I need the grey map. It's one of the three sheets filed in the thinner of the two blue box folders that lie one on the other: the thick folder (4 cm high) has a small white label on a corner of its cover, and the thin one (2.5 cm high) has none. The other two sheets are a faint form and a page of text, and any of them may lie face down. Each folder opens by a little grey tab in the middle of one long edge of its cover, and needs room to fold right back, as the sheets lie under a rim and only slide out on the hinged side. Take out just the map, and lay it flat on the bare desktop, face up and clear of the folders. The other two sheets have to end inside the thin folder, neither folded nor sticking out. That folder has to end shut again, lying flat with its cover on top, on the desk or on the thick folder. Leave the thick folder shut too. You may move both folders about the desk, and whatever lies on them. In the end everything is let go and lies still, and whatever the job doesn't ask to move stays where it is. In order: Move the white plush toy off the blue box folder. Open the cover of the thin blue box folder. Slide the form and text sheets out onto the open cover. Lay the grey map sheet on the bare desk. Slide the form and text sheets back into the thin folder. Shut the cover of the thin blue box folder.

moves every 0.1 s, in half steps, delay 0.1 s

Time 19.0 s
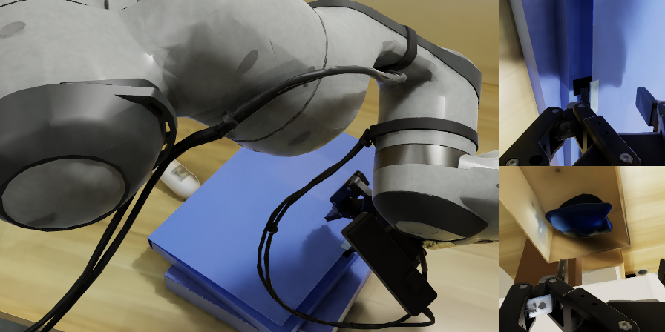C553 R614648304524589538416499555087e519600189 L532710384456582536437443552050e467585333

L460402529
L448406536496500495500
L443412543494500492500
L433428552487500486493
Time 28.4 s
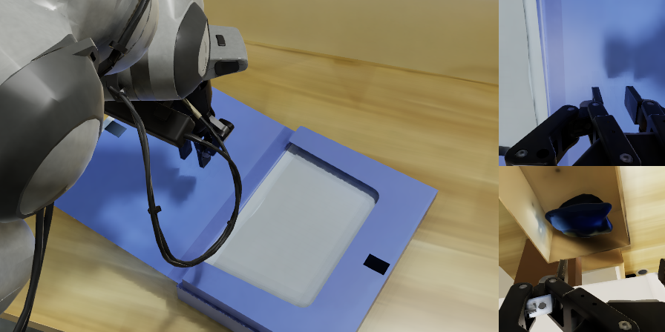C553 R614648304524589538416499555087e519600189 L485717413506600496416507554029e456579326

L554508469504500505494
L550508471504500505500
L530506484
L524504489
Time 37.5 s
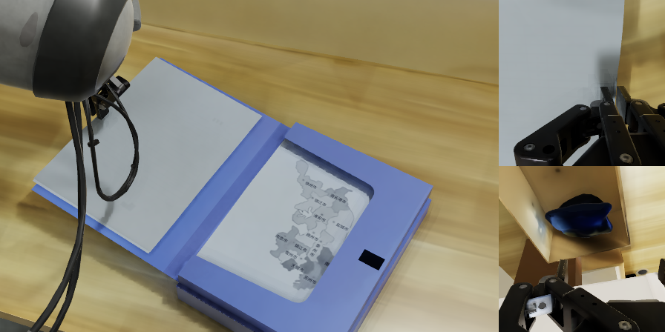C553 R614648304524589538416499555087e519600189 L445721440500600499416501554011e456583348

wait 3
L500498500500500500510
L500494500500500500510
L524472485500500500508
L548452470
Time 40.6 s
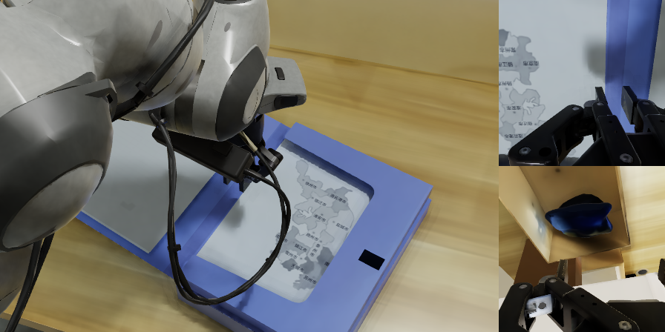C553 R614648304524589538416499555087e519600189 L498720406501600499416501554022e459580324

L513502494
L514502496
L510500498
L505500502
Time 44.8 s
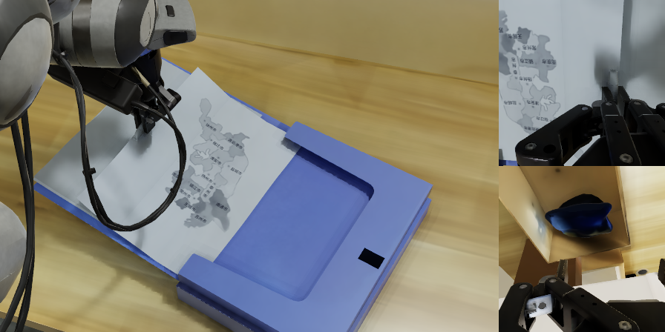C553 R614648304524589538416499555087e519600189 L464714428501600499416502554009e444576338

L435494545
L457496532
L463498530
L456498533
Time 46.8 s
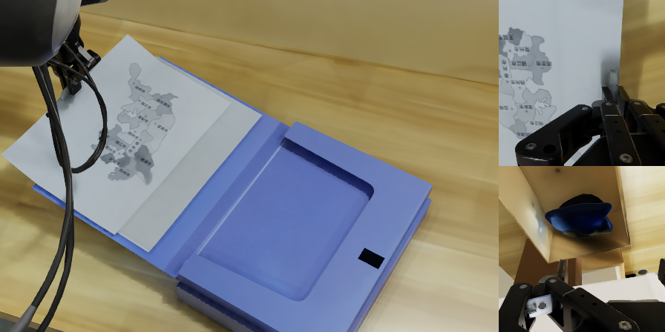C553 R614648304524589538416499555087e519600189 L435714446501600499416502554009e447580351

L497498503
L497496503
hold
hold
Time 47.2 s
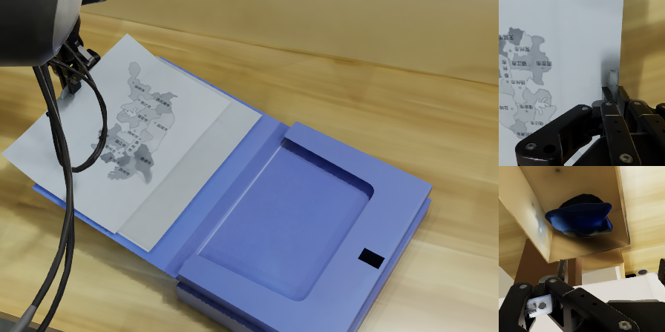C553 R614648304524589538416499555087e519600189 L435714447501600499416502554009e447581351

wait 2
L477506517
L451512533
L446514535
L455514536
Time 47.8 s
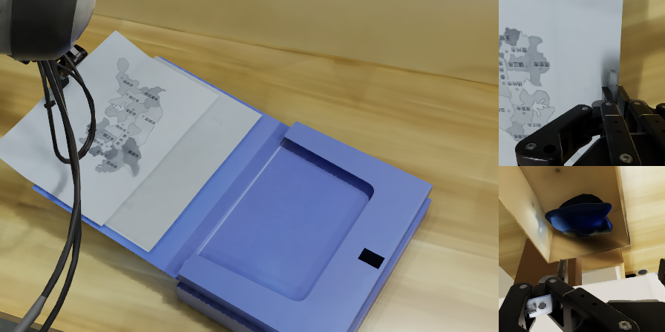C553 R614648304524589538416499555087e519600189 L428715450501600499416501554009e449583355

L455514538
L450518536
L454522534
L456526535
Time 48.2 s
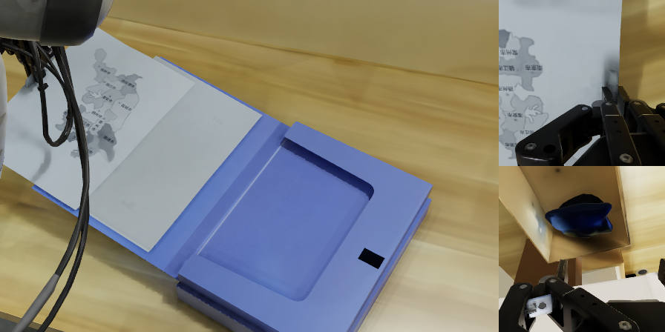C553 R614648304524589538416499555087e519600189 L418718457501600499416501554009e451588364

L455528531
L456528533
L456528535
L455530531
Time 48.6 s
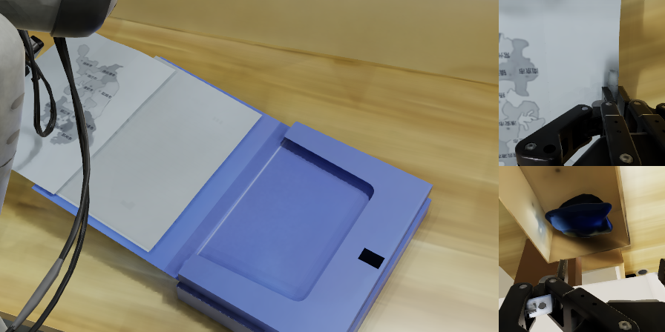C553 R614648304524589538416499555087e519600189 L409723463501600499416501554009e450594373

L457536530
L460538533
L471530524
L470528522
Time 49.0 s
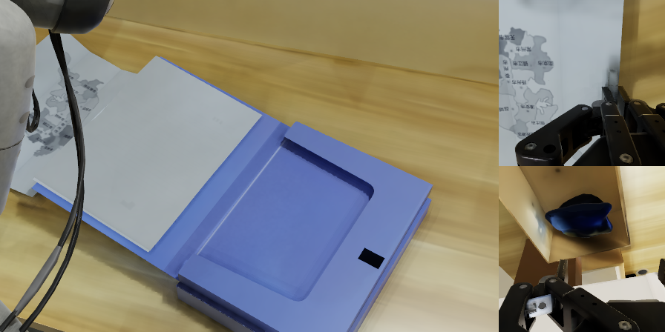C553 R614648304524589538416499555087e519600189 L398732469501600498416501554009e447602383

L471526524
L459534527
L461536526
L486514517500500500514
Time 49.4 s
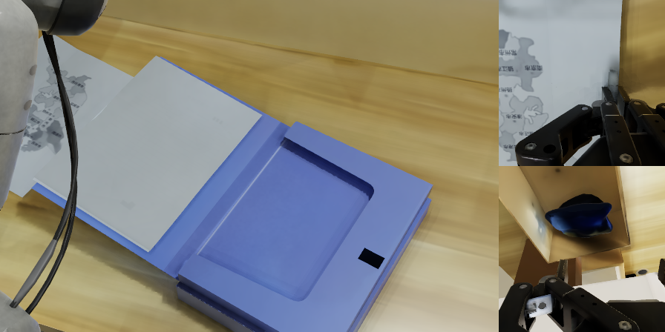C553 R614648304524589538416499555087e519600189 L391737474501600498416502554009e444608388

L499502507500500500505
L504498500500500500505
hold
hold
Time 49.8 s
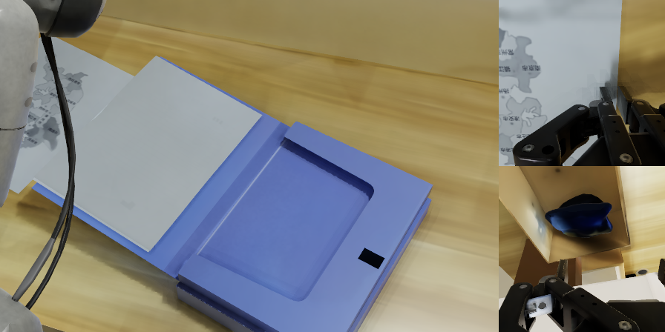C553 R614648304524589538416499555087e519600189 L391738475501600498416502554013e443610390

hold
hold
hold
hold
hold
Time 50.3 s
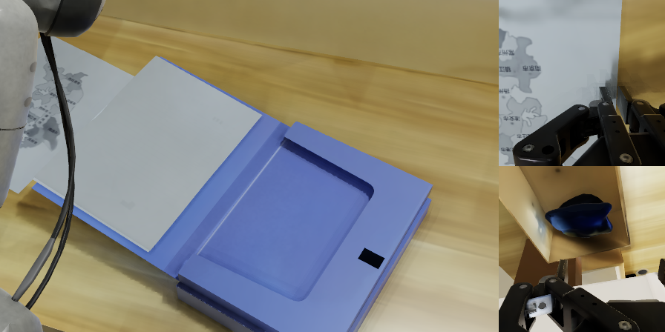C553 R614648304524589538416499555087e519600189 L391738475501600498416502554014e443609390

hold
L500498500500500500512
L500494500500500500512
L502454499500500500509
L503414497
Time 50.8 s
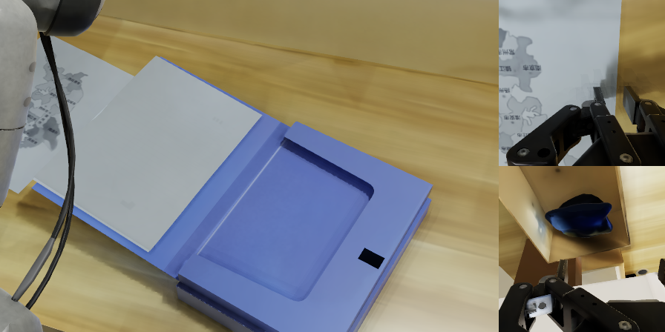C553 R614648304524589538416499555087e519600189 L391735475501600499416501554026e443607387

L527414481
L548448465
L552484464
L551484466
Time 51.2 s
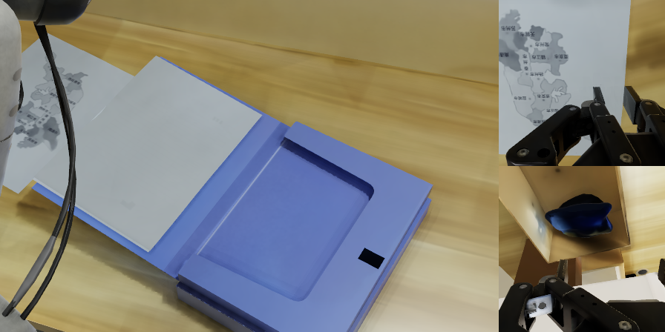C553 R614648304524589538416499555087e519600189 L398723471501600498416502554026e444598380

L549478463
L553480461
L556484464
L556484464
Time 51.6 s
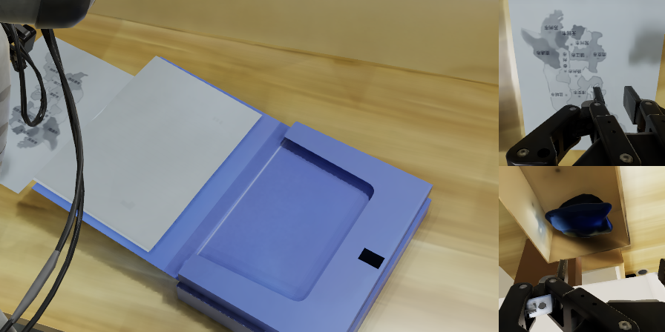C553 R614648304524589538416499555087e519600189 L409719464501600498416502554026e447591371

L553484463
L553484461
L553484461
L552484466
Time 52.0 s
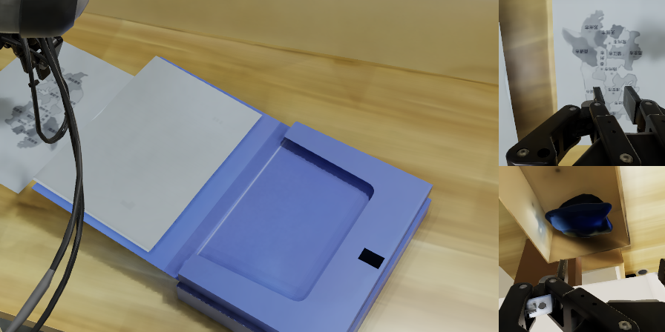C553 R614648304524589538416499555087e519600189 L422715455501600498416502554026e446585361

L554490465503498503500
L552496464504498505500
L552500464505500506500
L530498478
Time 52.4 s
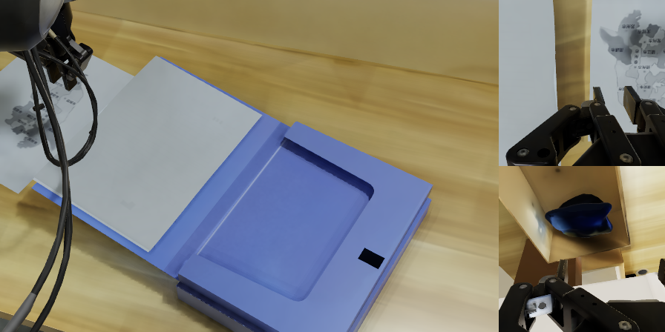C553 R614648304524589538416499555087e519600189 L434714448499600500416499554026e443580353

L519500485502500505500
L519502485
L528504483504500505500
L521502488
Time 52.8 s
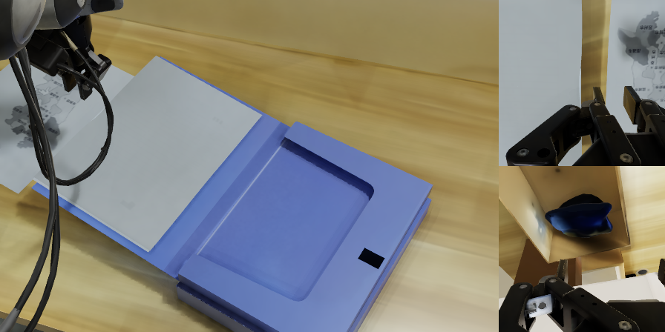C553 R614648304524589538416499555087e519600189 L438715445496600501416496554026e442579350

L511502491502498504500
L510500493
L510502493502500504500
L512502492
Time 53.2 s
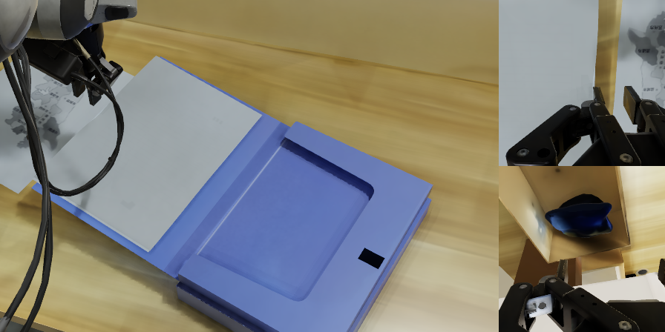C553 R614648304524589538416499555087e519600189 L441715443494600502416494554026e441578348

L512502492
L508500494503500501500
hold
hold
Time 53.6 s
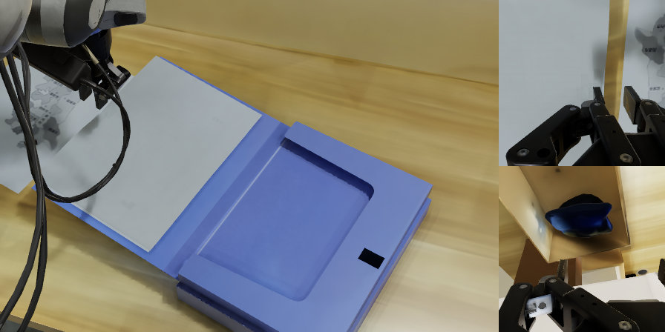C553 R614648304524589538416499555087e519600189 L444716441493600504416492554026e440578347

L496498502
hold
hold
hold
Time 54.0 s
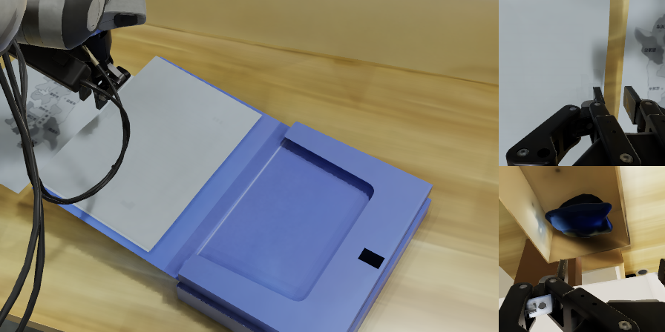C553 R614648304524589538416499555087e519600189 L443715442493600504416492554026e442578348

hold
L504524498
L509548496
L506550499
L503534503
L500506504499498498474
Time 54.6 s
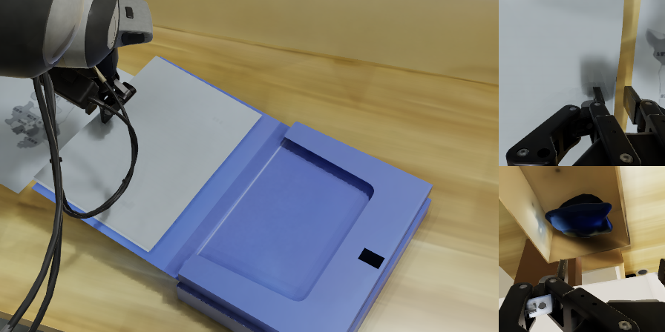C553 R614648304524589538416499555087e519600189 L445723441492600504416491554026e448581350

L496502502499498498474
L502502499500500500477
L502502499500500500487
L500502500500500500491
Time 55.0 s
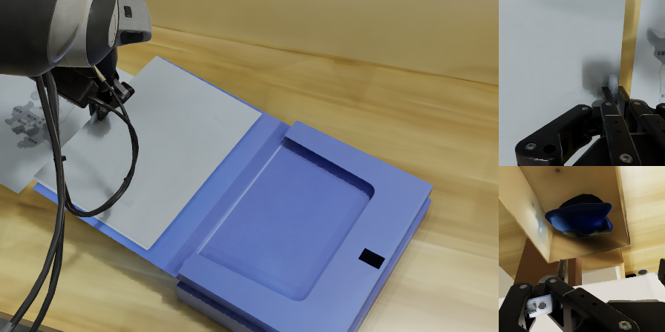C553 R614648304524589538416499555087e519600189 L444723441493600504416492553009e448581351

L500502500500500500491
L500502500500500500491
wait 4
L509494491
L519488485
L533492476
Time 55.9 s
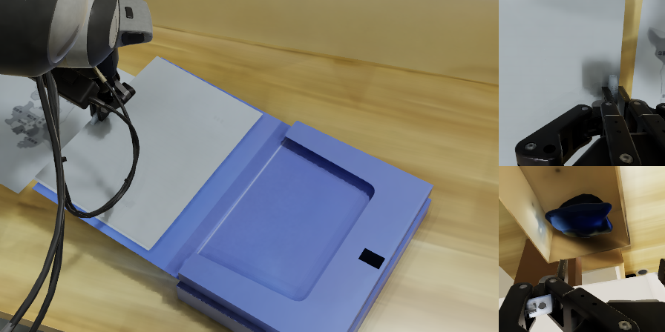C553 R614648304524589538416499555087e519600189 L445723441493600504416492553009e448581351

L533498476
L533504476
L536502477
L519500485
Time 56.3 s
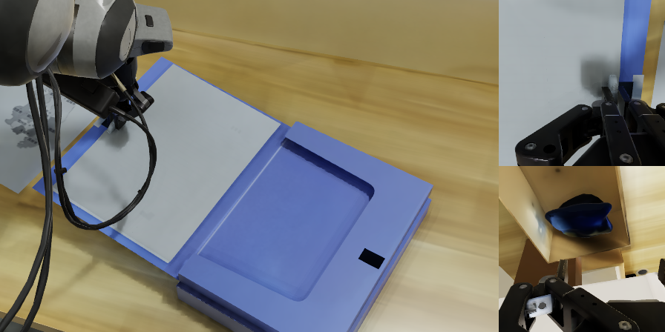C553 R614648304524589538416499555087e519600189 L453723436493600504416492554009e447579348

L514498487
L517500488
L524500485
L514500492
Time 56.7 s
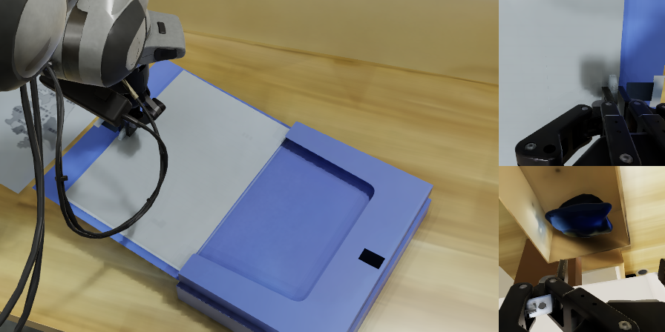C553 R614648304524589538416499555087e519600189 L457723433493600504416492553009e446579346

L507500492
L509500491
L513500490
L512498492
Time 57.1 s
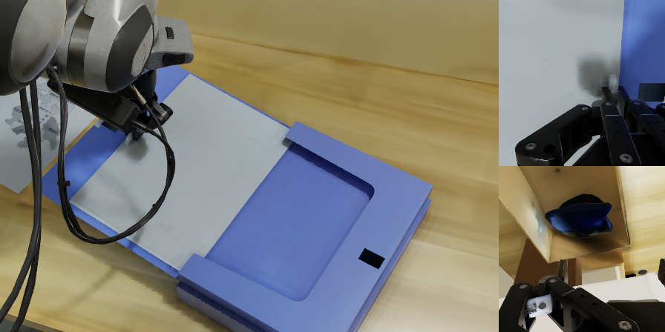C553 R614648304524589538416499555087e519600189 L459724432493600504416492553009e447579346

L512498492
L512500492
L506500495
hold
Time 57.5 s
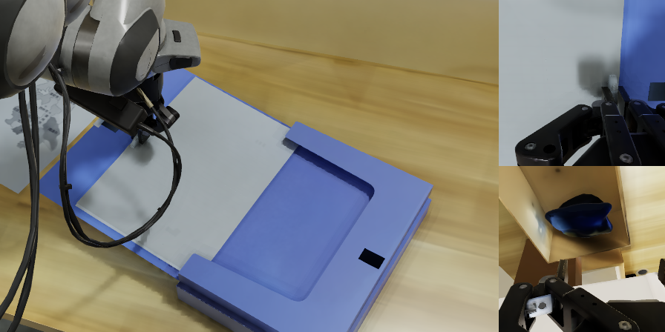C553 R614648304524589538416499555087e519600189 L461724430493600504416492553009e447579345

hold
hold
L526500484
L549504467
L564508458
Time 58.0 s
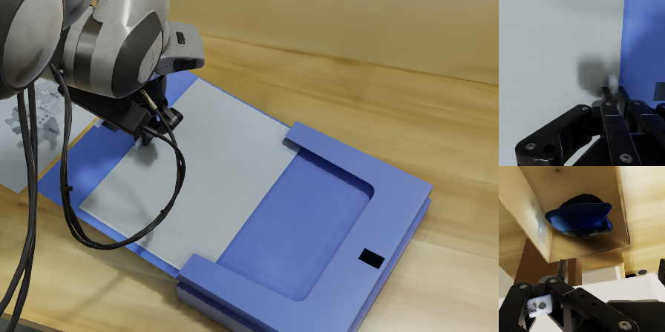C553 R614648304524589538416499555087e519600189 L466724427493600504416492554009e447578344

L560508462
L558506463
L560506462
L559506460498500496491
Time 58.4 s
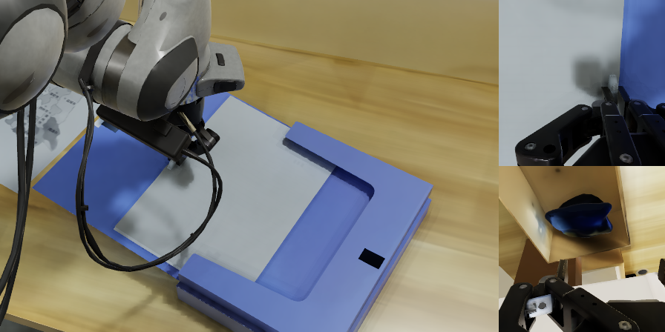C553 R614648304524589538416499555087e519600189 L477726420493600504416492554009e448578342

L558506463
L560508462497500497491
L563508461495500494491
L562510463493500490491
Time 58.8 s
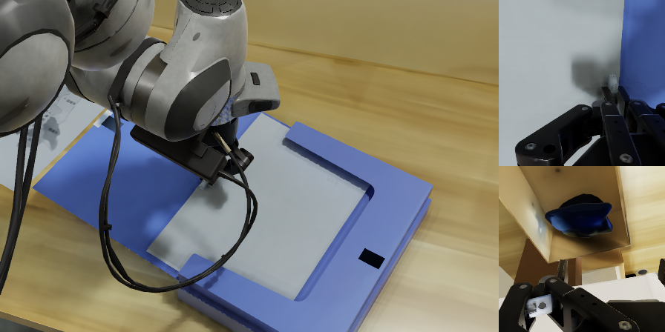C553 R614648304524589538416499555087e519600189 L491727411496600502416496554009e451579340

L547506472493500490491
L533504481496500495491
L528502485
L531502482
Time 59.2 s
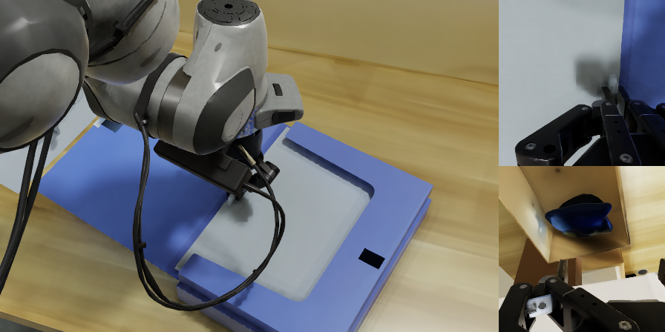C553 R614648304524589538416499555087e519600189 L499728406501600499416501554009e454579339

L533502481
L518500487500498500514
L505500498
hold
